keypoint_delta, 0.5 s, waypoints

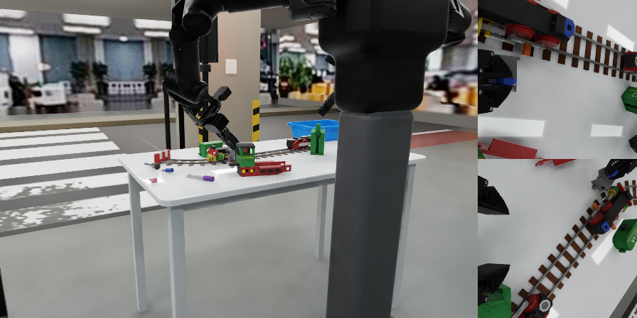R 326 143 1418, -59 79 16, 23 -2 97, 58. L -11 258 1320, 55 71 44, 64 -2 -77, 8. Camera 344, 0 23 97, 100 0 0

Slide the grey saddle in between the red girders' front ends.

R457462578512497455472496471 L590416522474493543475498520
